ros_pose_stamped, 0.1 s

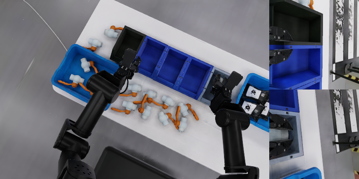R 685 -119 63, 66 2 -75, -6 -100 -8, 28. L 587 308 70, 71 2 -70, 2 -100 0, 23. Camera 210 125 1410, 17 8 -98, 45 -89 0
right_pose: {position: {x: 0.6853, y: -0.1187, z: 0.0630}, orientation: {x: -0.934, y: 0.040, z: -0.355, w: 0.026}}
right_gripper: {position: 0.0284}
left_pose: {position: {x: 0.5871, y: 0.3084, z: 0.0700}, orientation: {x: -0.923, y: -0.008, z: -0.385, w: 0.006}}
left_gripper: {position: 0.0226}

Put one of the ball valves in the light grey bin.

right_pose: {position: {x: 0.6854, y: -0.1186, z: 0.0561}, orientation: {x: -0.934, y: 0.040, z: -0.355, w: 0.026}}
right_gripper: {position: 0.0000}
left_pose: {position: {x: 0.5858, y: 0.3089, z: 0.0683}, orientation: {x: -0.924, y: -0.007, z: -0.382, w: 0.005}}
left_gripper: {position: 0.0000}
